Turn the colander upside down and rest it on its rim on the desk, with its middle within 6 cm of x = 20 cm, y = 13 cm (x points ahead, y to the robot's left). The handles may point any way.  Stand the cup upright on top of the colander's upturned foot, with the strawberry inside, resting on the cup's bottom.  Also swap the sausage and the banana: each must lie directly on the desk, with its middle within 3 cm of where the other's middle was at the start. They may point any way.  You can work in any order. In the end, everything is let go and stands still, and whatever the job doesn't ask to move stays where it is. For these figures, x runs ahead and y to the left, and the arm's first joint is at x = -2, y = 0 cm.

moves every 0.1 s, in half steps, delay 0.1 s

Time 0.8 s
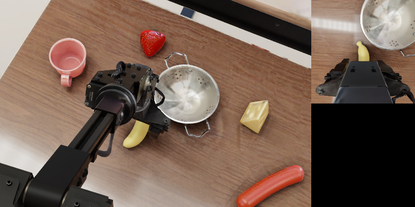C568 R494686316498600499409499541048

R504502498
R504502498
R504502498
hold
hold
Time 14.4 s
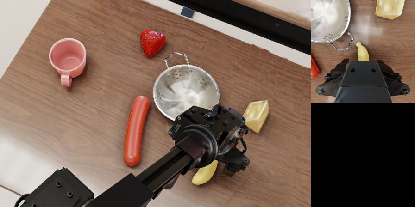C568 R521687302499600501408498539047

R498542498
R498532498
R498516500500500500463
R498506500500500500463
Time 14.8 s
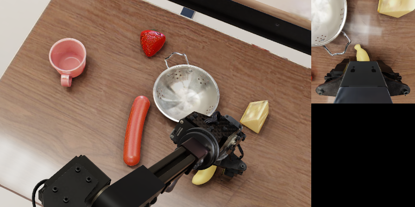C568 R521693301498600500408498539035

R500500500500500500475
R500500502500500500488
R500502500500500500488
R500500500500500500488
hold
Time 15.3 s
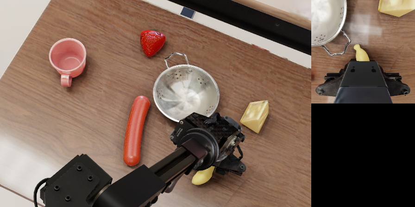C568 R521693301498600500408498539022

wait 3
R510482499
R520464497
R549450485500506500490
R571442481502514498490
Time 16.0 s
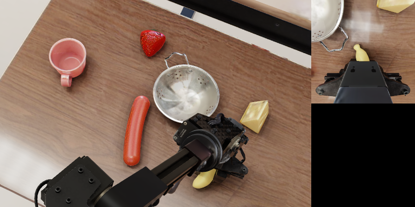C568 R523690299496600497408497539022

R594468470504520496490
R607498463504520496490
R580526469502516498490
R548544479500510500490
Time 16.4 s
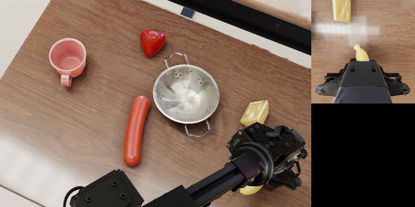C568 R541687293497600500414498551022

R518536493
R510526501
R506512502500500498518
R504502500500500498518
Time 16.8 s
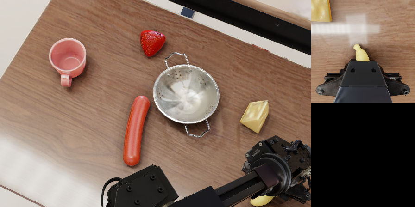C568 R543693292497600500415498552025

R502500500500500500514
hold
R502498502
R502498502
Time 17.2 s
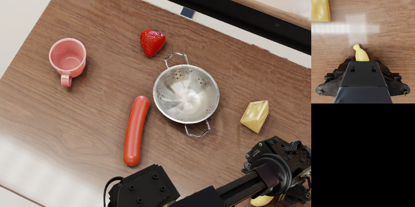C568 R544693292497600500414498552039

hold
R502498502
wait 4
R496468504504504502500
R491434507508506505500
R466426524533526518489
R447434541558548532489
R435458542563562542493
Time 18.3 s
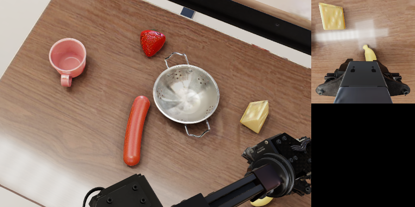C568 R538682298486596524427474563029

R423478539563566550500
R425492539553562546500
R429500535543558543500
R444512526524536528500
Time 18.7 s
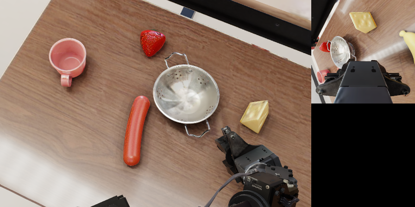C568 R523680307477570568476428566029

R455526517509516515500
R473516512504504504500
R482508505
R492504501
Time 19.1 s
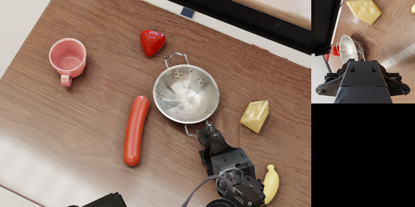C568 R519682309480565573484424563029

R494502502
R494502504
R492502503
R492502501
R496502500
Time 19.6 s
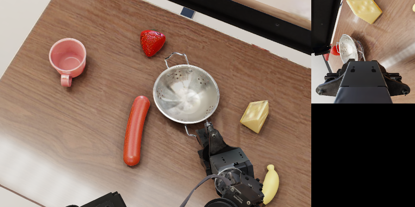C568 R518682309479565573484424563029

hold
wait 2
R499514516
R500528534500502498500
R494530534
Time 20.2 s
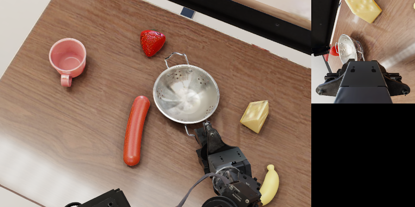C568 R517685311480566573486425564029

R494522528
R499510514500500500472
R500502506500500498472
R504498502500500498485
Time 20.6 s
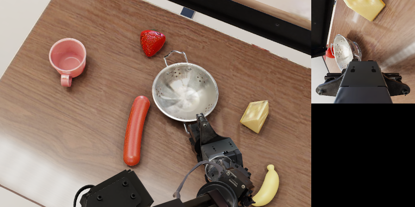C568 R516688315479566573486425564007

R504498500500500498494
R504498502500500498494
R504498500500500498494
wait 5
R498470500500498500504
R498440500
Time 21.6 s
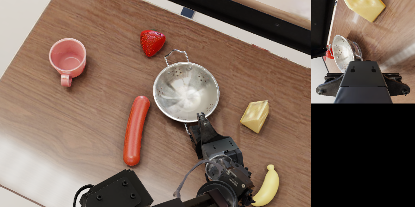C568 R516688314479567571485426565007

R490400503505488486500
R480374507506476474500
R463364508507466460500
R453366507507458450500
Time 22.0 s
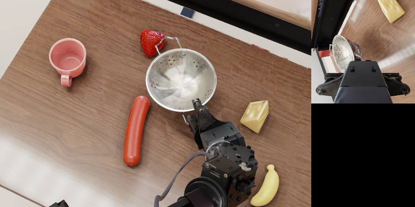C568 R514667315481570569464430562007

R444374504502452446500
R440384504496452444500
R434420504479452450500
R430450503465454456500
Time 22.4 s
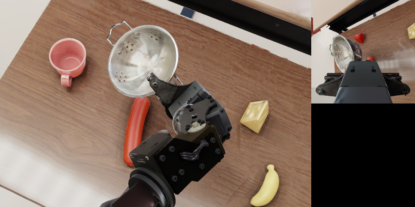C568 R503647315488581558423455546007

R428482503453456455500
R426500503449458450500
R426512501452460443500
R428522501452462437500
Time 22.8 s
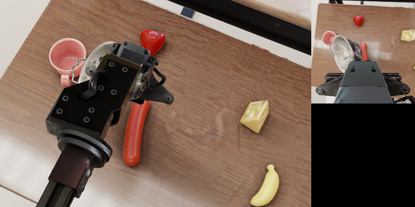C568 R491645314511596526405503530007

R426530501457462425500
R430530501466460415500
R430532499478456408500
R434538498485452401500
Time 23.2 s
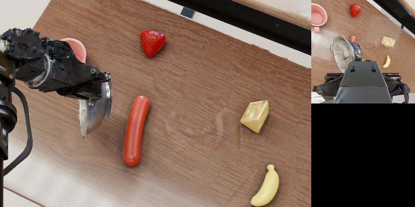C568 R479649315560578515421561501007

R446548496491458419500
R460556495498466442500
R482550493498484468500
R495544492497496488500
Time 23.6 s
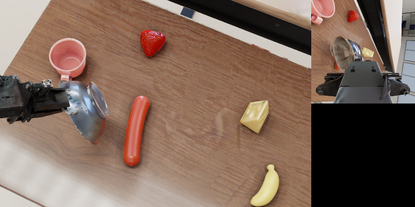C568 R470658315582548530454588485007

R485536489498502498500
R471532484498500502500
R459538481496500506500
R457540481496502506500
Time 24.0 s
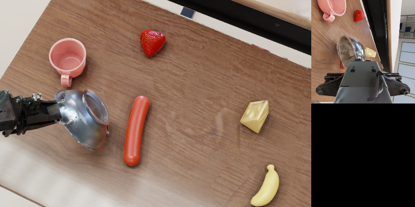C568 R466664313582549530454587483006

R455546481495502510500
R451554479495500514504
R455558481495500518500
R459560483493500520500
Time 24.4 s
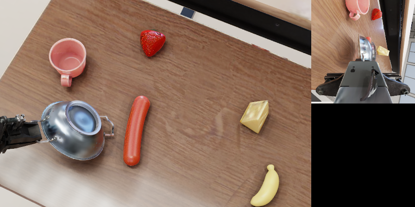C568 R457675309577558527446581480003

R469560486493502522504
R473562488490502523500
R483550491493502522514
R489542491493504520511
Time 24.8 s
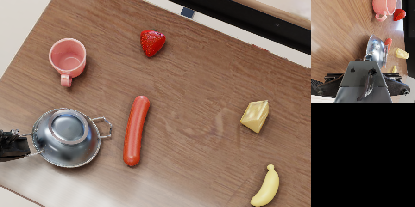C568 R451686307566571524433570475008

R497530492493504514507
R500526494495504512500
R504516496496504506500
R510506497
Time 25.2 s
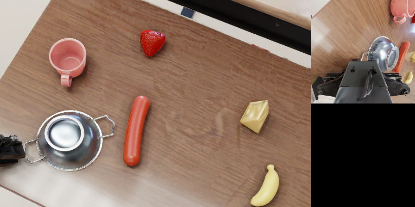C568 R448690307558578523427563474015

R510504497
R510504497
R510502497
R508502497
R506502498
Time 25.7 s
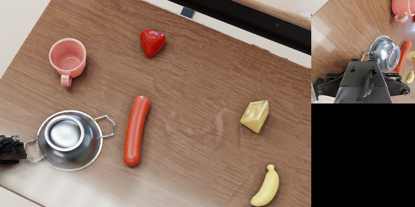C568 R449690307559578522426563474015

R504502498
R504500498
hold
hold
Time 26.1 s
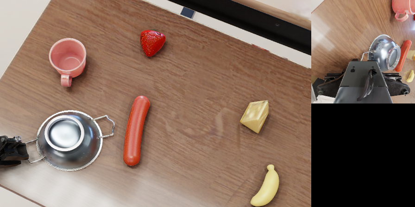C568 R449690307559578521427563474015

R482488495
R465476488
R472448504500504506500
R479424521499508512500
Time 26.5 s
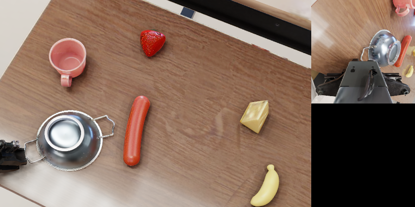C568 R447688305561578517427563473015

R505436573498532530513
R529464612493550546513
R549480634497550552508
R551488634499540550500
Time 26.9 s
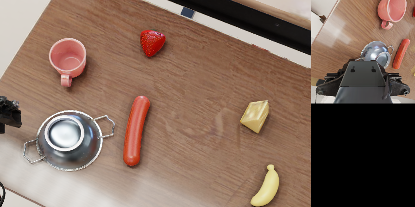C568 R450678322539592499408538492027

R548494625505528544500
R546498619509520541500
R534514585508512525500
R524526556507506511500
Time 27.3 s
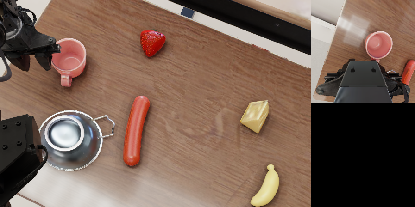C568 R458678343512599498401512508027

R508520525
R499504510
R502496506
R500494506
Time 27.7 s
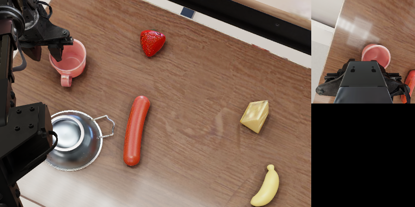C568 R459682345510599498401511507027

R498496506
R499496508
R500496504
hold
hold
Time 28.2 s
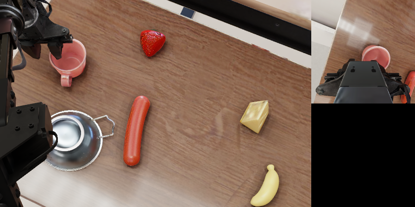C568 R459681346510599499401510507027

hold
R504518500
R508536499498502498500
R510540495
R509536493
R505522492496502498473
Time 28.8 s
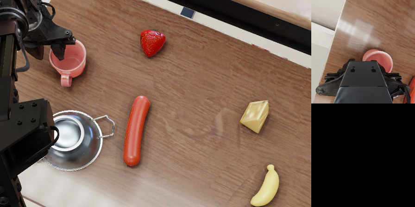C568 R459686348510600501401509508027

R502510494498502498473
R502506496498500498485
R500504496
R500506494
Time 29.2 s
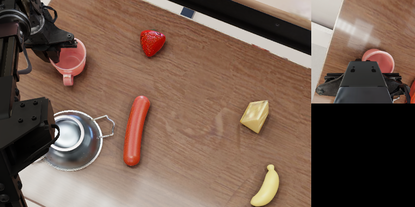C568 R459687347510600500401510508005

R500506494
R500504496
R500504496
R500504498
hold
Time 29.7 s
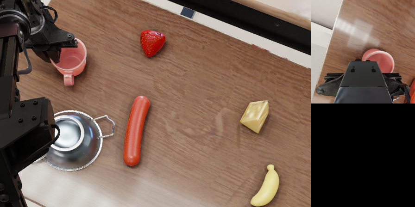C568 R460687347510599500401510507005

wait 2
R498472498
R498442498
R500420466
R496410436504498500496
R498428404504496502496
